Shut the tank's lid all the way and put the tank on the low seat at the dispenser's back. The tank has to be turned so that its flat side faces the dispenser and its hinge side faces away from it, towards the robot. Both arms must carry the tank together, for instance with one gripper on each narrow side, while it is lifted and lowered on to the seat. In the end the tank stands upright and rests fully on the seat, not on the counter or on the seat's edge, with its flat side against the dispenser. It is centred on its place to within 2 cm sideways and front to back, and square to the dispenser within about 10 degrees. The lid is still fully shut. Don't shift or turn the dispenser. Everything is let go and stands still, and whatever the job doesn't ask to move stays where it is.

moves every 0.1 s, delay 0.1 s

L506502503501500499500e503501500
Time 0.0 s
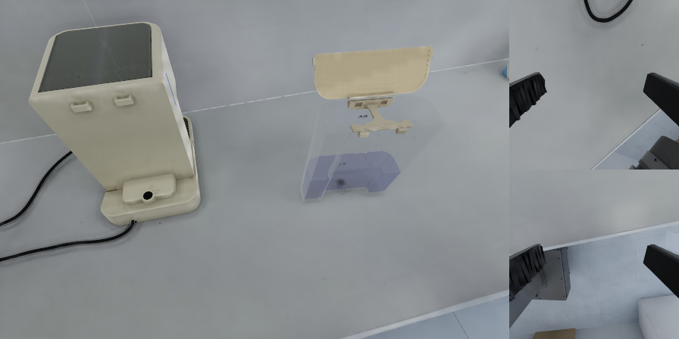C556 R616600278498600502600502503096e643587236 L352600277501600499571498430096e331588234

L525508509503502496500e510505498
L548515516506504493500e519510496
L566518521509505490500e526514493
L581518521511506488500e532516490
L592515518512507486500e537516487
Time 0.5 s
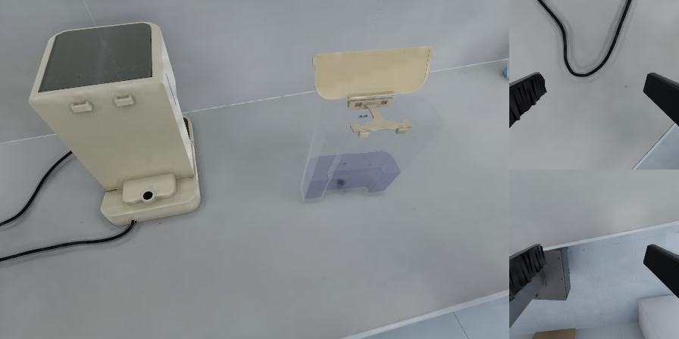C556 R616600278498600502600502503096e643587236 L382607287518597514566498425096e341593231

L597509514512508485500e538516485
L596503508512507485500e537514484
L588496503511507485500e534512483
L575492499510506487500e530509484
L556491497508504490500e522507487
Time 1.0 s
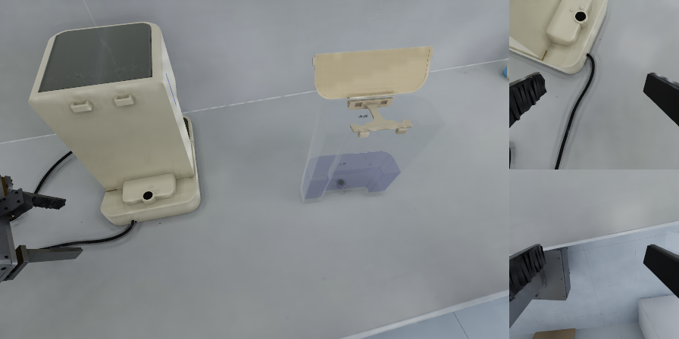C556 R616600278498600502600502503096e643587236 L432607292547582531556500417096e359599224

L533495496504503494500e513503492
L511499498e505501497
hold
hold
hold
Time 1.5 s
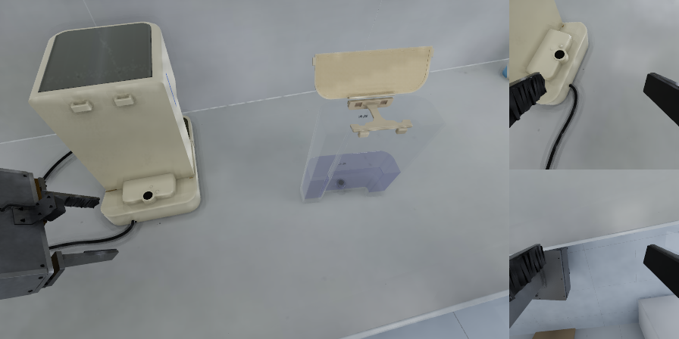C556 R616600278498600502600502503096e643586236 L440606291552579533553500415096e364601221

hold
R499499502500499501500e499500501
R496498508501497502500e497499504
R491496516502493504500e494497508
R488493523503490506500e491495511
R485490529504488508500e489494515
R481488534505485509500e486492517
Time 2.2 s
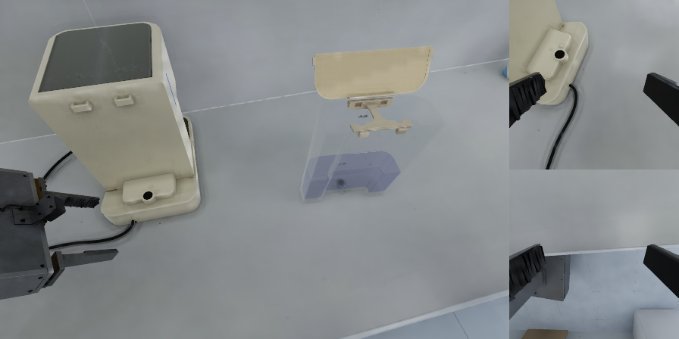C556 R610597288488599505598511519096e639584241 L440606291552579533553500415096e364601221

R478485538506483510500e484490520
R476482541508482511500e484488521
R475479543510481511500e483486522
R474476544511480511500e482484523
R473474544512480510500e481482523
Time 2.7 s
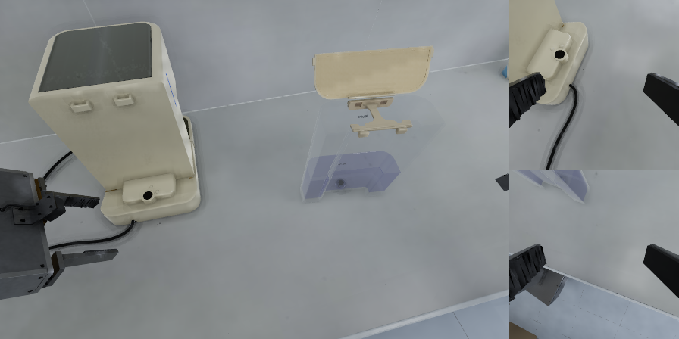C556 R597587312464593513580523556096e630578252 L440606291552579533553500415096e364601221

R473473542513481510500e482481522
R472471540513481510500e483480521
R473471538514482508500e483479520
R475471534514484507500e484480517
R476472530513485507500e486481515
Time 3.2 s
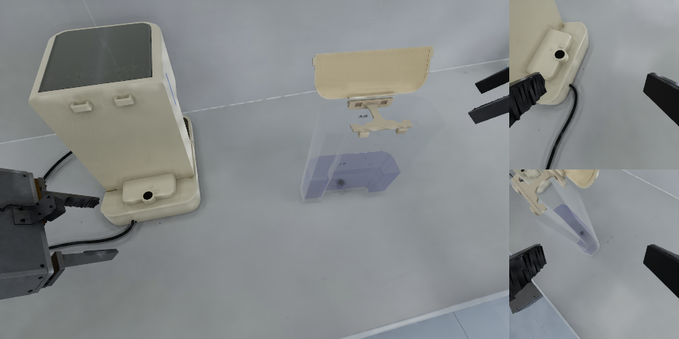C556 R582572334444581519551515585096e621567262 L440606291552579533553500415096e364601221

R478475526512487506500e487482513
R481478521511490505500e489485511
R484481517509492504500e492487508
R489487512506494502500e494490506
R494493506504496501500e496494504
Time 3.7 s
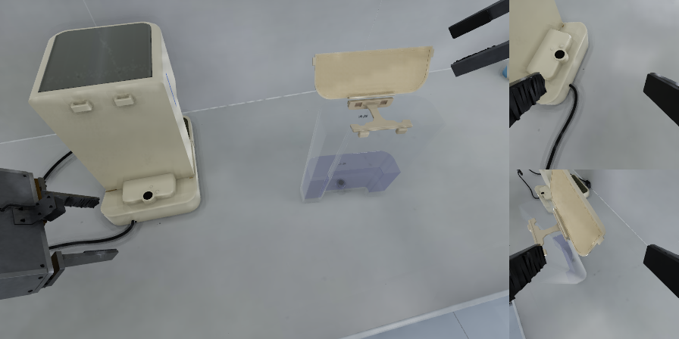C556 R572561345434571522533501594096e616560268 L440606291552579533553500415096e364601221

R498497502e499498501
hold
hold
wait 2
R495502498500497500500
R490505497500495500500
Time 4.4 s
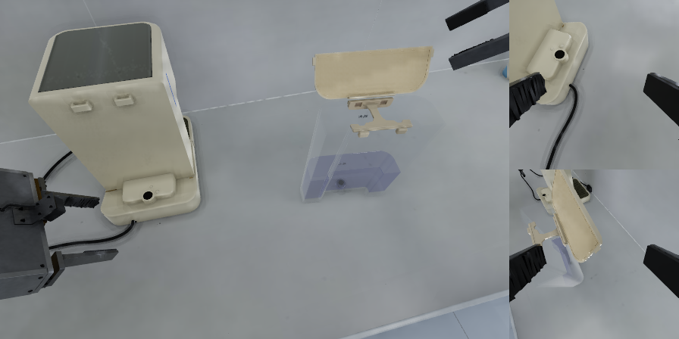C556 R571561345432571521529500596096e615558269 L440606291552579533553500415096e364601221

R489505497500494500500
R489504496500494500500
R489505496500494500500
R489506497500494499500
R490507497499495498500
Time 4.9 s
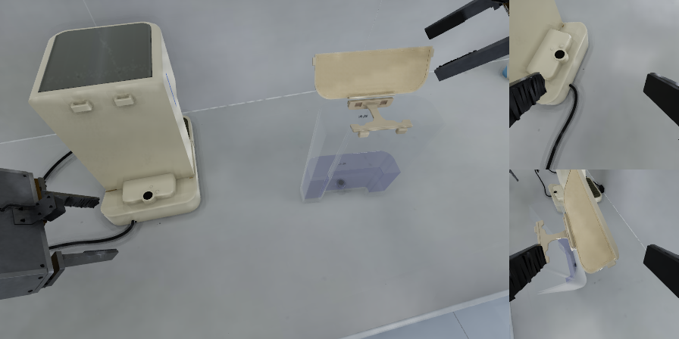C556 R565564343431571513518500598096e612557269 L440606291552579533553500415096e364601221

R491508497499495498500
R492508497500495498500
R492508497500495497500
R493509496500495496500
R493509494500496496500
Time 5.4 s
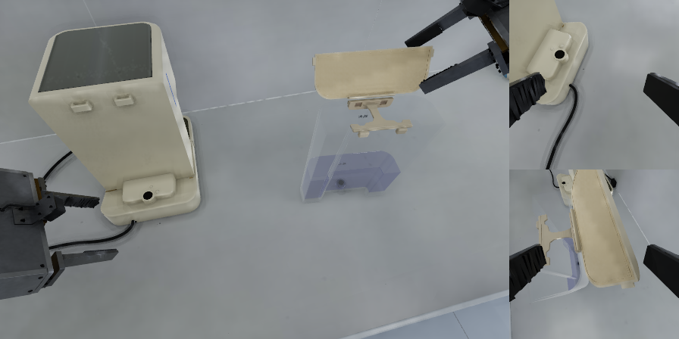C556 R561568341434575506508500600096e610556270 L440606291552579533553500415096e364601221

R493507493499496496500e488500500
R494506491499496495500e487499500
R494503490500497495500
R495503489500498495500
R496502489500498495500
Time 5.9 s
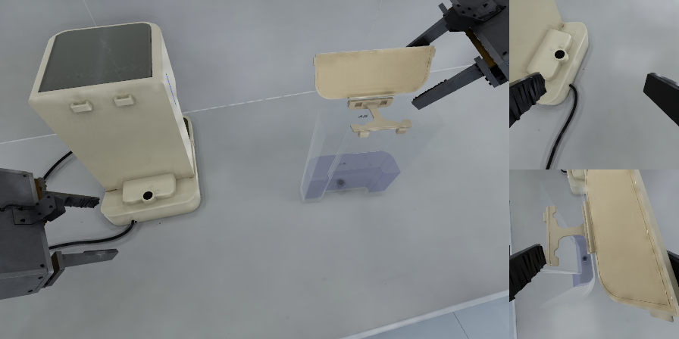C556 R557571336441581501502500600096e605556270 L440606291552579533553500415096e364601221

R497501489500498495500
R496501488500498495500
R496501488500498495500
R497501489500499495500
R496501489500499495500e488502498
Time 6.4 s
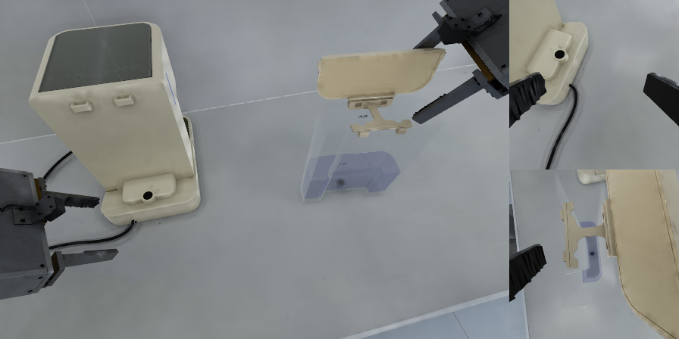C556 R556572329449586499499500600096e602557269 L440606291552579533553500415096e364601221

R496501488500498494500e486501498
R495501488500497495500
R493502493500498494500
R491503497501498493500
R491504502501499495500
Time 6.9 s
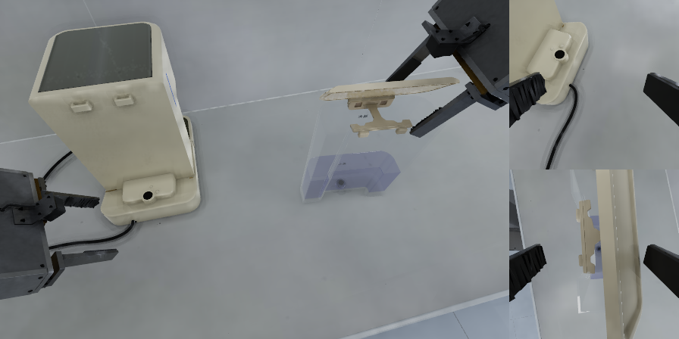C556 R553573325460592498495500600096e596557269 L440606291552579533553500415096e364601221

R492505507500499496500
R493506506500499494500
R493507505500499494500e485494500
R496505503500499497500e488497499
R496505500501498496500
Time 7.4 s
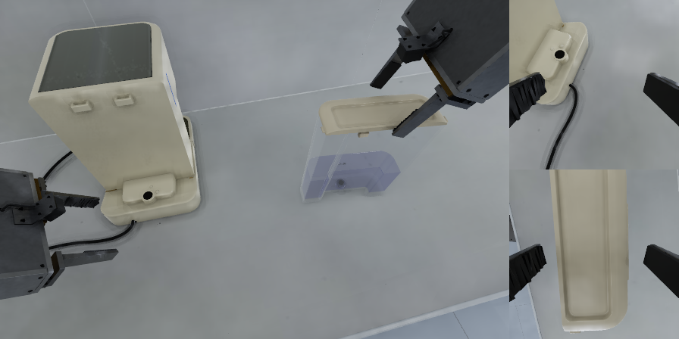C556 R549576328468595498493500600096e591554270 L440606291552579533553500415096e364601221

R497508500501498494500
R497506500500499495500
R498506500500499495500
R498506499500499495500
R499506499501499495500
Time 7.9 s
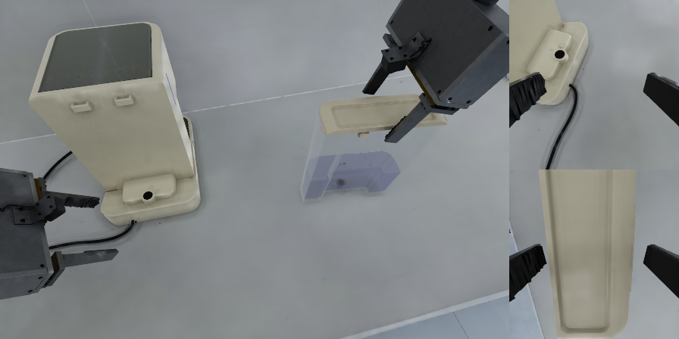C556 R548580327479598498491500600096e588553269 L440606291552579533553500415096e364601221

R499505500501499496500e488501497
R499505500500499496500e487500497
R498505499500500496500
R499504500500500496500
R499504500500500497500
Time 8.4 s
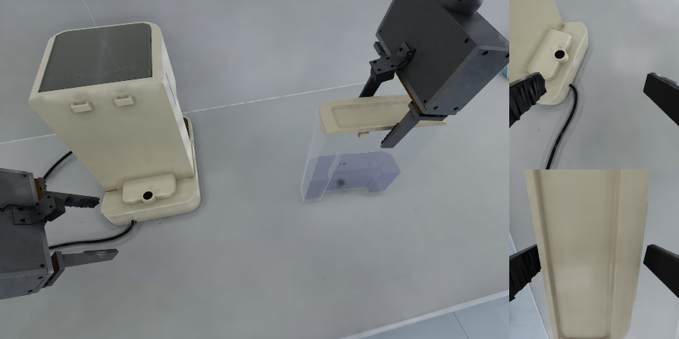C556 R548583327487599498490500599096e584553268 L440606291552579533553500415096e364601221

R500503500501500497500
R500503500501500497500
R500502500
R500502500500500498482e490500497
R500503500500500497482e489499496
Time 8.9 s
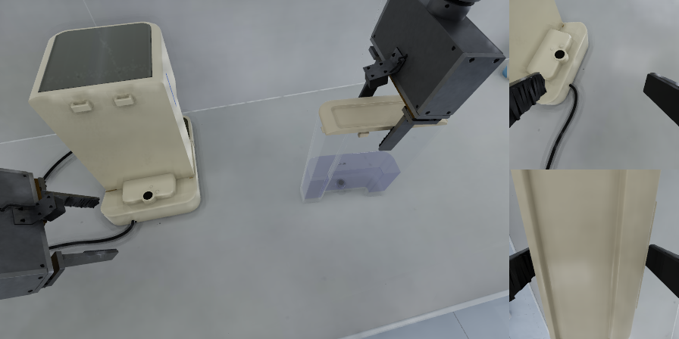C556 R548584328492600500490500599083e582553268 L440606291552579533553500415096e364601221

R498502499500499498495
R500502500
R500502500500500498500
R500503499
R500502500500500498500
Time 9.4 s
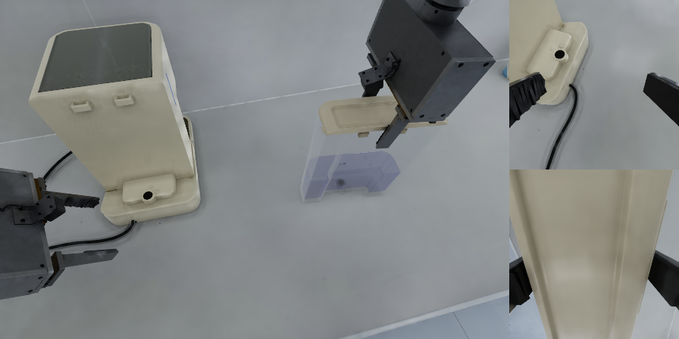C556 R548586327495600500489500599079e579553267 L440606291552579533553500415096e364601221

R500502500e491500497
R500502500500500498500e490500496
R498503499500500498500
R499502500501500498500
hold
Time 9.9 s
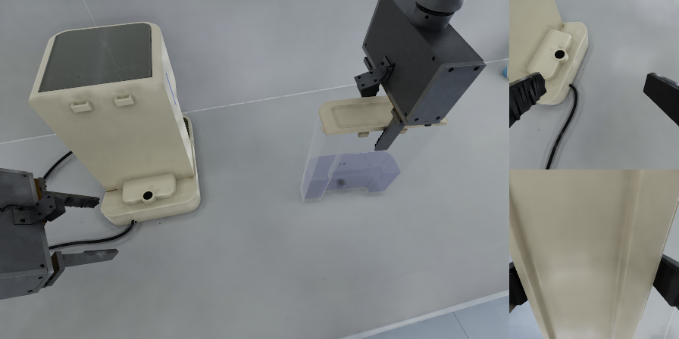C556 R548587328500600500489500599079e577553266 L440606291552579533553500415096e364601221

hold
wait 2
R500500500500500500495
R500500500500500500495
R500500500500500500495
R500500500500500500495
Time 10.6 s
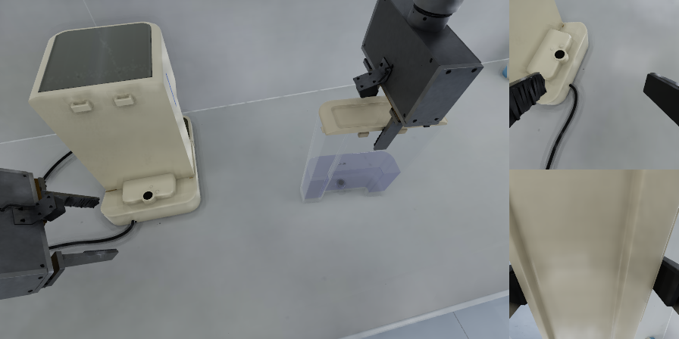C556 R548587328500600500489500599072e577553266 L440606291552579533553500415096e364601221

R500500500500500500495
R500500500500500500495
R500500500500500500495
R500500500500500500495
R500500500500500500495
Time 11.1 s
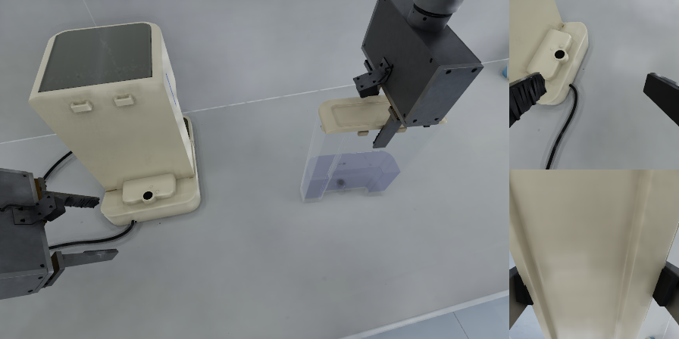C556 R548587327500600500489500599067e576553266 L440606291552579533553500415096e364601221

R500500500500500500495
R500500500500508500508
R500499500500516500500
R500499500500531500500
R500500500500545500500
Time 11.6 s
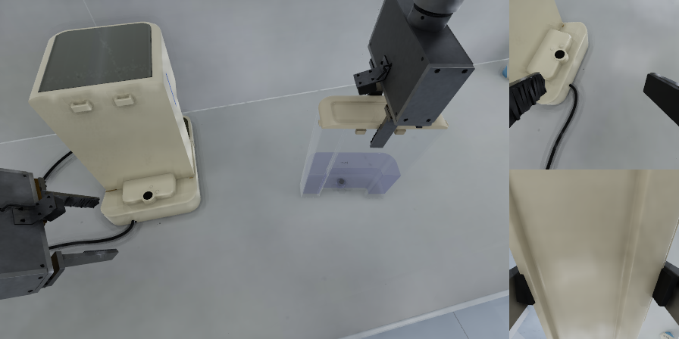C556 R548587328500600500519500598067e575553265 L440606291552579533553500415096e364601221

R499500499500547500500
R499500499500546501500
R498500500500546501500
R499500500500547500500
R499499499500546500500
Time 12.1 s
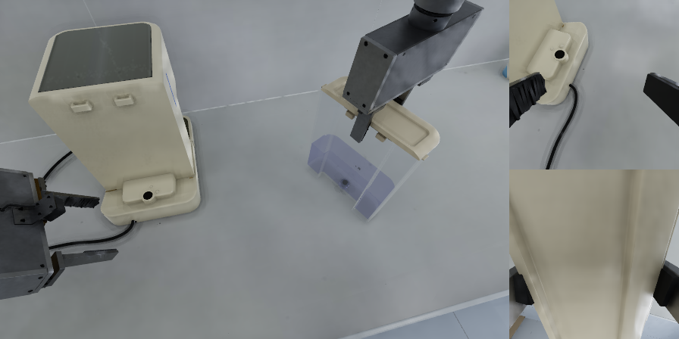C556 R548587328501600500591499541068e569552262 L440606291552579533553500415096e364601221

R498500499500546501500
R499500500500547501500
R499500500500546500500
R499499499500546500500
R499499499500547501500
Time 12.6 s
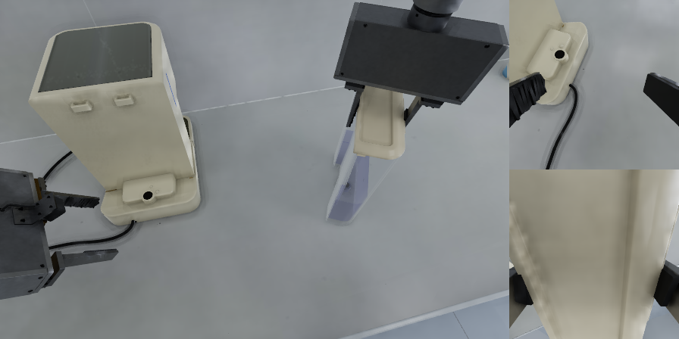C556 R548587327501600500587499450068e563551260 L440606291552579533553500415096e364601221

R499500500500546501500
R498500500500546500500
R498500500500540500500
R499500499500532501508
R500500499500524501500
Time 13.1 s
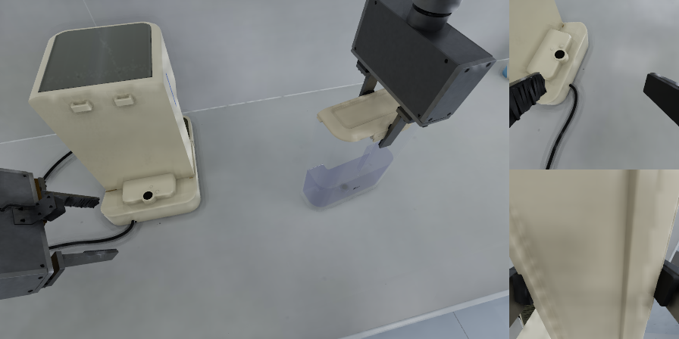C556 R548587327500600500521500402068e558549258 L440606291552579533553500415096e364601221

R499500500500516500500
R499500500500509500528
R500499500500501500528
R500500500500500500506e504501502
hold
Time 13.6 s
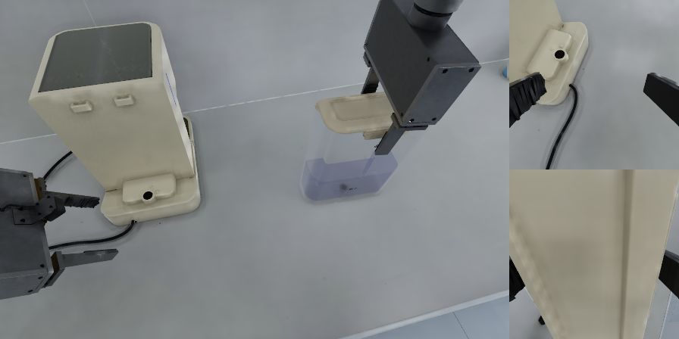C556 R548587327500600500507500400096e557548257 L440606291552579533553500415096e364601221

hold
hold
hold
hold
hold
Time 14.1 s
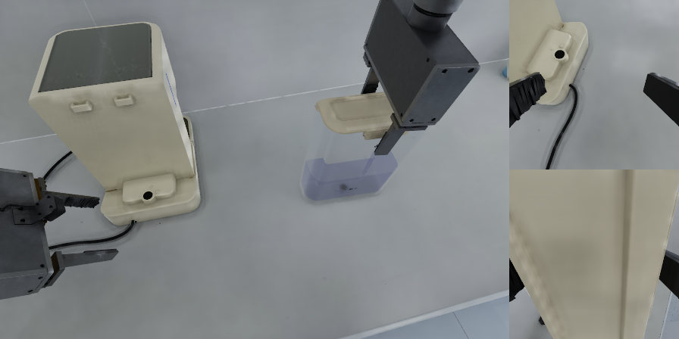C556 R548587327500600500507500400096e560549259 L440606291552579533553500415096e364601221

hold
R509502502498499503500e509501505
R532507506495497511500e532506516
R557509509494495519500e555511523
R572504510497494522500e567511523
R569498508501496521500e564509517
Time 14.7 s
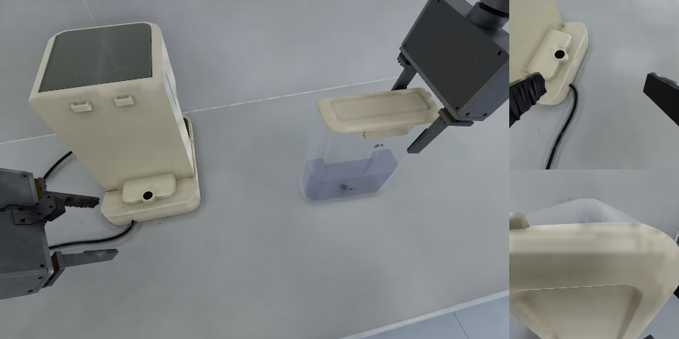C556 R569589330474596492516496401096e575551265 L440606291552579533553500415096e364601221

R548496505502498514500e543505509
R519498502501500504500e517501503
R503500501
hold
hold
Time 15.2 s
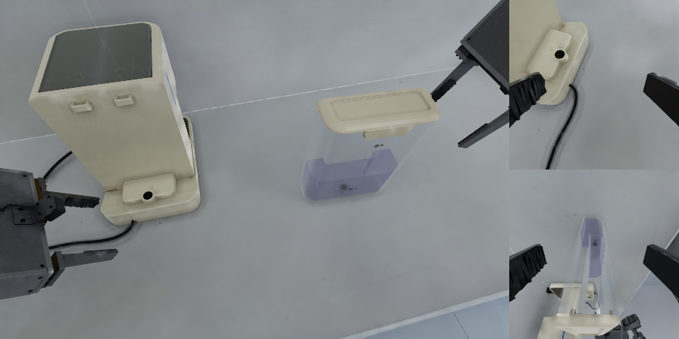C556 R581588332464593493518500402096e589554268 L440606291552579533553500415096e364601221

hold
R498502500500500502500e501501500
R494508499500501507500e500505497
R490516499500502512500e499510494
R486523499500503517500e499514491
R485527498500506520500e499518489
R487530497499508521500e499521486
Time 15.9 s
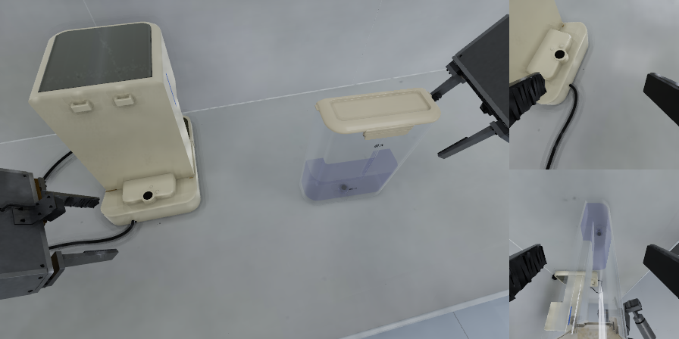C556 R575598332440580497511504401096e589560264 L440606291552579533553500415096e364601221

R491532496499510521500e500521486
R495532496499511520500e500521485
R499531495498512518500e501519486
R502528494498511515500e501517487
R503523495498509510500e501513490
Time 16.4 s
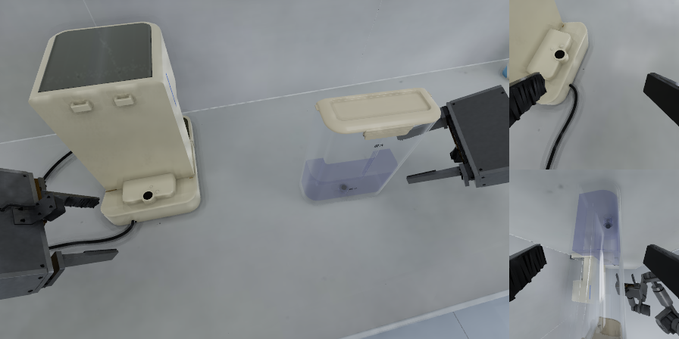C556 R573614330417554511488502401096e589570257 L440606291552579533553500415096e364601221

R503514497499505506500e501508494
R501505498e501503498
hold
hold
hold
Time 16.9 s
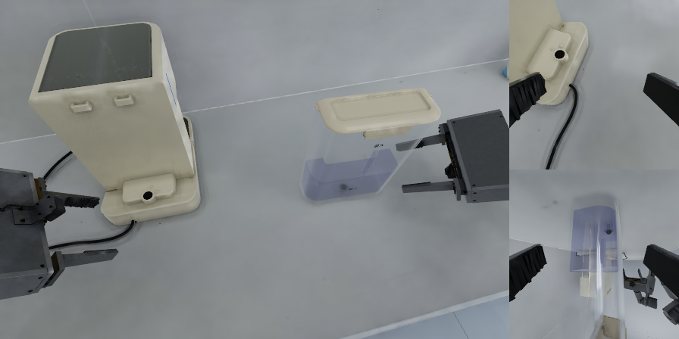C556 R573618329414550514484500401096e590573255 L440606291552579533553500415096e365601221

hold
L504500501e502499501
L514502506500500498500e507499503
L527504512500500496500e512498504
L538506517500500495500e518496506
L548507520501500494500e522495507
L555508522502501494500e525493508
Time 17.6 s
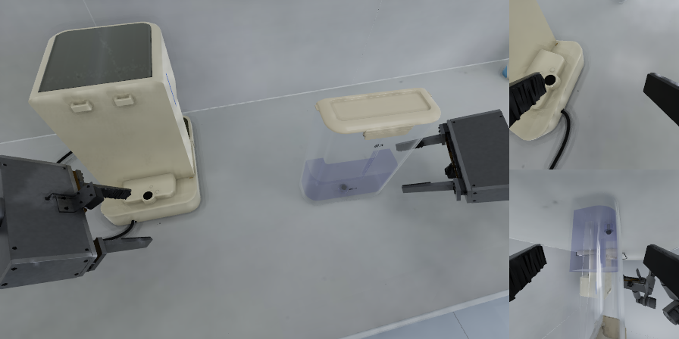C556 R573618329414550514484500401096e590573255 L457608299558574534553497415096e372599223

L559510523502501493500e529491509
L562510522502500493500e530490508
L563510521503500494500e532488509
L562509519504501494500e532487508
L558509516504501494500e531486506
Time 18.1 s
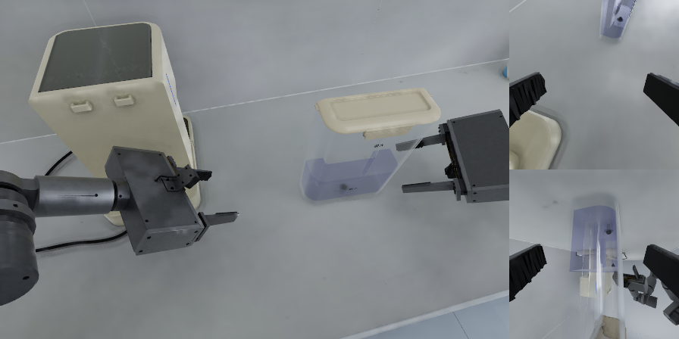C556 R573618329414550514484500401096e590573255 L492614312568563537552495415096e388593227

L553508514505500494500e529486505
L548507511505500495500e527486505
L541506509505501497500e525486504
L533503507505501497500e521487503
L526502505504500497500e517490502
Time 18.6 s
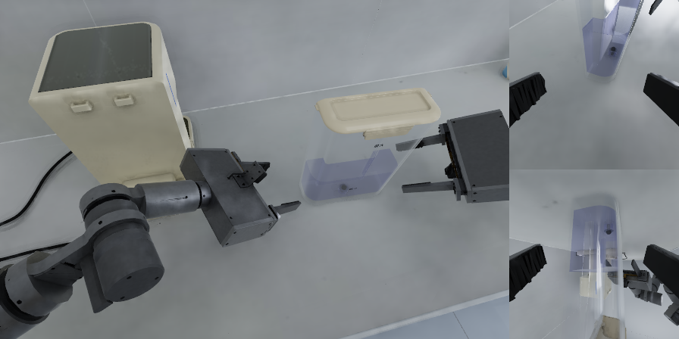C556 R573618329414550514484500401096e590573255 L516617319574552543551498414096e401587230

L518502503503500499500e513492501
L510501501e507495501
L504500500e502498501
hold
hold
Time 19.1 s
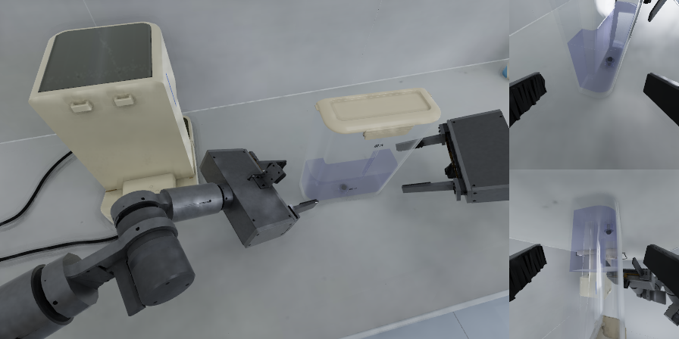C556 R573618329414550514484500401096e589573255 L521618319574551544551500414096e406583231

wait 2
R497500501 L504500502
R494500501500501500500 L507500504500501499500
R494500500 L507499504
R495500500 L506500503
R496500501 L505500502e499493509
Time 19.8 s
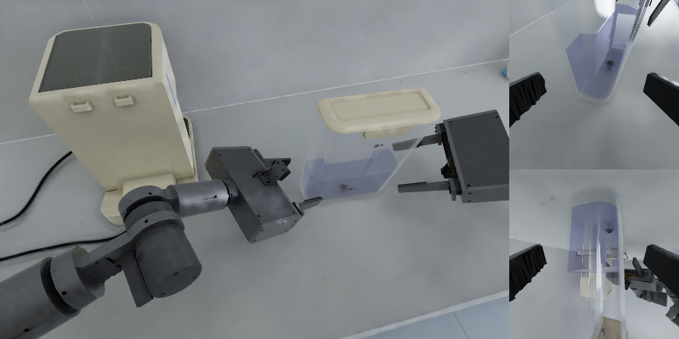C556 R571618329415550515483500401096e588573255 L524618321575550543550500414096e407581233

R495500501 L504499503e498493510
R495500501 L503500504
R495500501 L504500502
R495499501 L504500502
R496499500 L504500502
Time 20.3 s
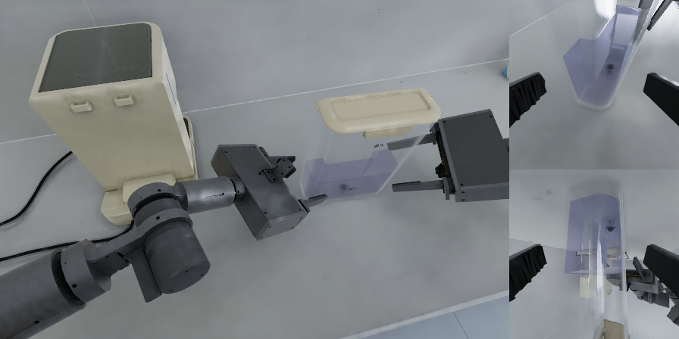C556 R569618330415550515483500401096e586573254 L526618322575550543550500414096e408578235

R497500500 L503500501e499494507
R498500501 L502499501e497495508
R498500501 L501500502
R497500500 L502500502
R497500500 L502500501
